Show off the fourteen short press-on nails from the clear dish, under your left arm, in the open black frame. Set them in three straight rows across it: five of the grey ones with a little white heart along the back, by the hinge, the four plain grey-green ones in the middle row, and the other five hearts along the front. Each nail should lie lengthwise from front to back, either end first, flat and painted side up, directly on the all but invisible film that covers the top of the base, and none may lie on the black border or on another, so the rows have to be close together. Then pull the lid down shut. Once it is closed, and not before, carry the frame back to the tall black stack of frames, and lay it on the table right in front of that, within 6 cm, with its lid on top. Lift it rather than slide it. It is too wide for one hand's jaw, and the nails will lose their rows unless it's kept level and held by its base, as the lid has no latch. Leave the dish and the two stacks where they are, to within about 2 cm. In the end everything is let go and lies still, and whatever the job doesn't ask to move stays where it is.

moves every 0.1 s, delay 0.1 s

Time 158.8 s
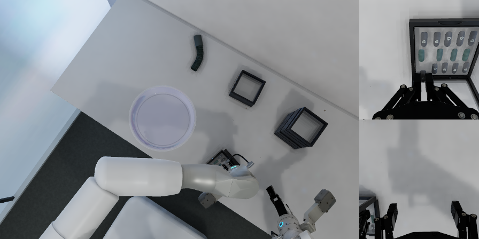C583 R576765225509592537563523426073e583710121 L545783246509599508433500575006e465691242

L500508499
L500506499
L500503500500500501506
L500501500500500500506
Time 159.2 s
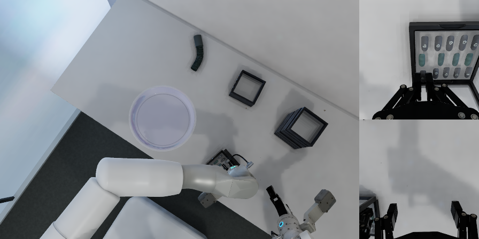C583 R576765225509592537563523426073e583710121 L545785246509599508433500575007e465693241

Le498505501
hold
L498501500
hold
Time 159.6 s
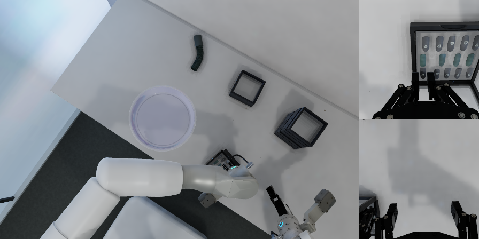C583 R576765225509592537563523426073e583710121 L546785245509599508433500575011e465693241

L496496499
L493492496
L492488494500492501500
L492486495500484501500
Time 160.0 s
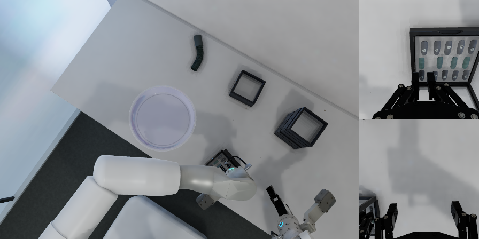C583 R576765225509592537563523426073e583710121 L543784244508599508431499573011e463692243

L493485495499482500500
L492485496499482500500
L493485497499482501500
L493484497499482501500e499482502
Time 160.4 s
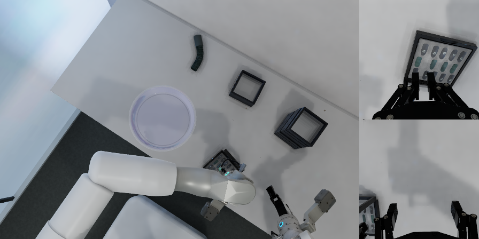C583 R576765225509592537563523426073e583710121 L540778242504600509414499552011e461690244

L494484499499481500500e499478501
L495483503500482500500
L495483502499482500500
L496483502499481500500
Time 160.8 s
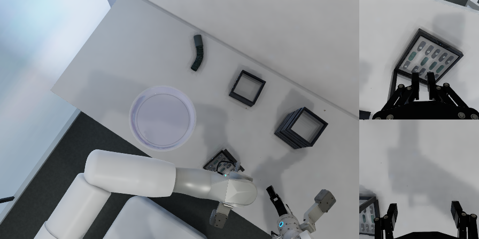C583 R576765225509592537563523426073e583710121 L537772241501600507403499526011e460684245

L497483503499482500517e500480499
L498483504498482500517e501477497
L500482510501482500510
L502484509500481500500
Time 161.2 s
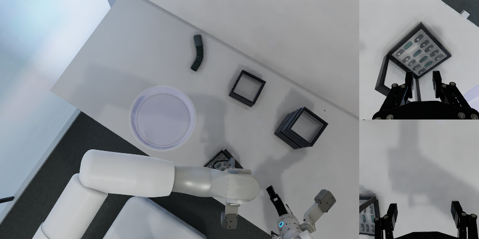C583 R576765225509592537563523426073e583710121 L535766242499600505400499497027e460678245

L505486508499482499500
L508488510498482499500e506490494
L509491510498481499500e509491492
L511493515501481499500
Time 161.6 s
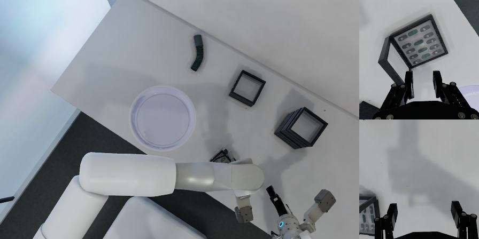C583 R576765225509592537563523426073e583710121 L537761246498600502405498469027e461675243

L511498511500483499500
L509501507499486500500
L507502504498489500500
L504501501499494500500
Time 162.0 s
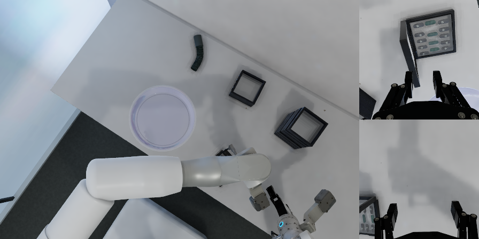C583 R576765225509592537563523426073e583710121 L541760251498600502415499448027e465676241

L504502500499495500500e506497494
L505503501499493500500e507498493
L506502506501492500500
L506503504499492499500
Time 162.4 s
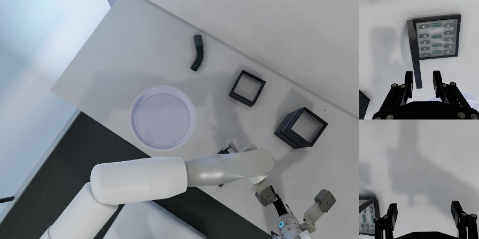C583 R576765225509592537563523426073e583710121 L543760252498600500421499439027e467676239

L504504501499494499500
L503502499499497500500
L502501497
L501501497
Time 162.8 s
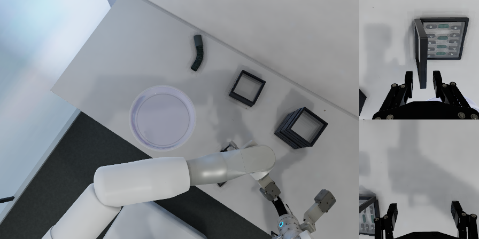C583 R576765225509592537563523426073e583710121 L544761254499600500425499433027e468677238

L500501497
L500501497
L500500498
hold
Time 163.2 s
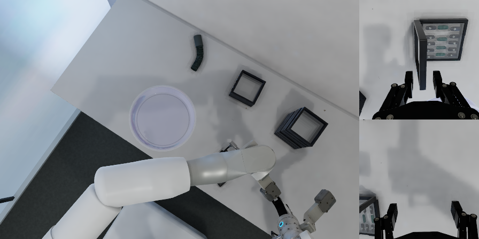C583 R576765225509592537563523426073e583710121 L544761253499600499425499434027e469678238

hold
hold
L500510499
L500519498
L500519498
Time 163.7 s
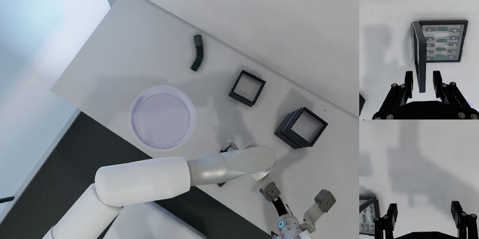C583 R576765225509592537563523426073e583710121 L544764253499600499425499434027e469679238

L500513500
Re503493501 L497506499501500493500
Re503492501 L493503496502500486500
L487500495501501483500
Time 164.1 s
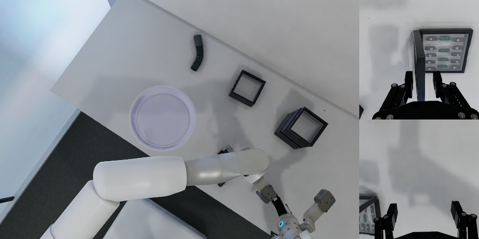C583 R576765225509592537563524426073e583709121 L544769251506600500425505434027e464681241

L487500493501502482500
L486502493501502482500
L486504492500502482500
L486506492501503482500
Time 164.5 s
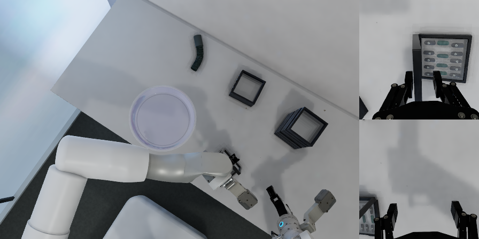C583 R576765225509592537563523426073e584709121 L541769249533594503427527437027e443683253

L486507492501504482500
Re503492501 L486508492501504483500
Re503492501 L487509494501504483500
L487511494501505483500
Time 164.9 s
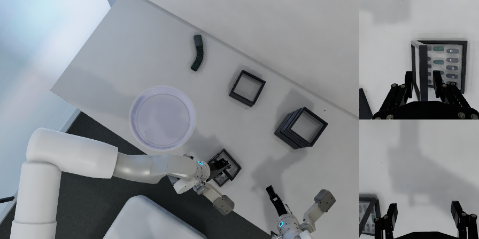C583 R576765225509592537563524426073e584707121 L537771245557582502433548443027e425691257

L486513495502505484500
L487513495502505484500
L488514495502506484500
R499500500500500500460 L488515497502505488500
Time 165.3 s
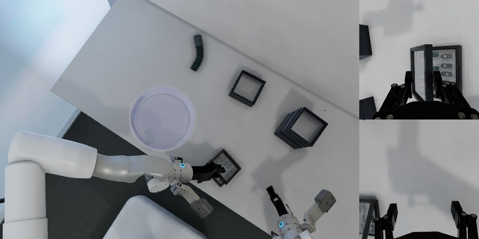C583 R576765225509592537563523426073e584707121 L534774243577564498444567451027e412698256

R500500500500500500460 L489516498502504491500
R500500500500500500460 L492512499501502495500
R500500500500500500460 L493512500
R500500500500500500470 L495508500
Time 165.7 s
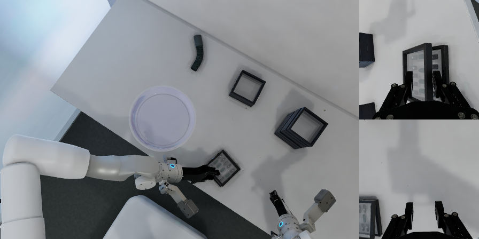C583 R576765225509592537564523426022e584707121 L531779241584555495449574456027e407702254

R501500500500500500487 L495508498
R496504501e501497503 L493508497
R492509503e501499505 L492507496
R485515505 L492500499
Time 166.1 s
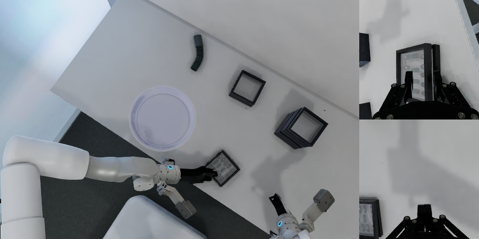C583 R575766225509592537563524426000e584707122 L529782240584555495449574456027e406703254

R478519508 L492492502
R473521508 L491489514499495507473
R473520508499498501500 L490490524497490513473
R472519508 L495490529498490514485
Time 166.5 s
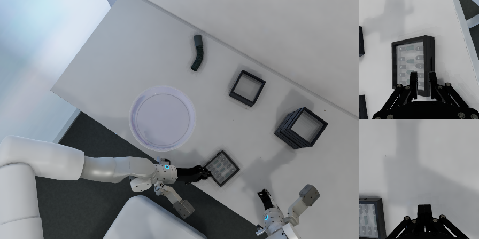C583 R567773229509592537564523426000e583710126 L525780242579561498446568451008e404701254

R475517508 L497495529498491513500
R483511505 L501495519499494507500e506497502
R485508505 L503498516499495506500e508500502
R485507505 L502504515498494508500
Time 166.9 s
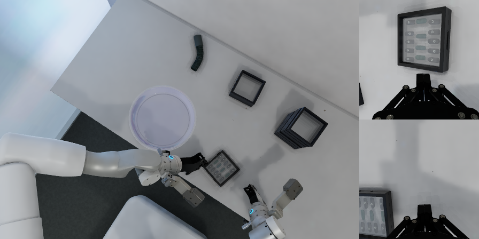C583 R559779232508593537564523427000e581714131 L524779251568573504441558443000e406697255

R483507505 L503502515499494508500
R487506504 L503500512499496506500
R493504502 L503499508500498503500
R495503501 L503501507500497503500
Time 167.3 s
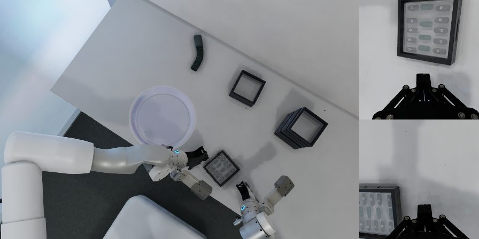C583 R554781233508593537564523427000e579716135 L524780256560580507440550438000e411696256

R494502502 L503503506499497505500
R492503502 L504502507499497505500
R493503502500499500500 L505501507499496505500
R493503502e501497505 L505502507499496505500
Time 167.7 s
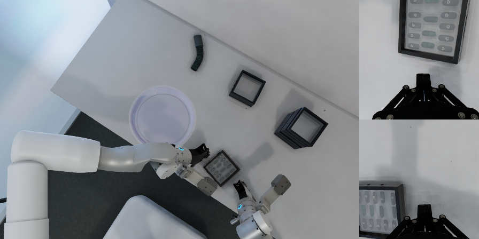C583 R551781234508593537564523427000e579717136 L525782258554584508440545434000e416696256

R493502502e501496506 L505501506499497504500
R497500502 L503500504
R498500501 L501499502
L500499502
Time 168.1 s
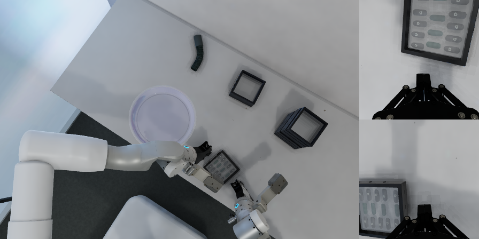C583 R550782235508593537565523427000e579716137 L526782260549587509440541432000e420695257

L500499502
L500499502
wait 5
R495503503 L502504499
R490506505 L504509497
